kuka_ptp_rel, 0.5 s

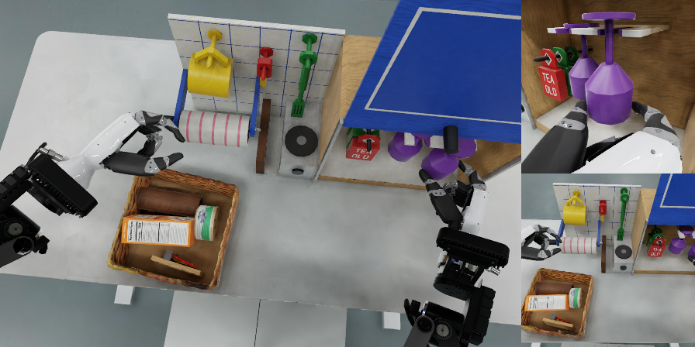R joints -10 -6 76 106 -92 -28 -18, 443 -274 128, 83 55 -5, 55 -83 -1, 47, tips -3 133 204, -1 183 211, -20 118 166, -41 124 160, -62 131 156. L joints -39 66 -19 -108 46 20 -22, 387 143 209, 10 -98 -19, 96 4 28, 17, tips 13 124 200, 15 161 215, 27 115 170, 49 119 164, 70 124 158. Camera 176 0 757, 32 3 -95, 13 -99 1

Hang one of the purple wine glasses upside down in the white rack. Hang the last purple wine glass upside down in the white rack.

R: PTP_REL {A1 2.32, A2 0.28, A3 0.12, A4 -1.93, A5 0.16, A6 0.29, A7 -0.39}
R: GRIP(0.0)
L: GRIP(22.7)
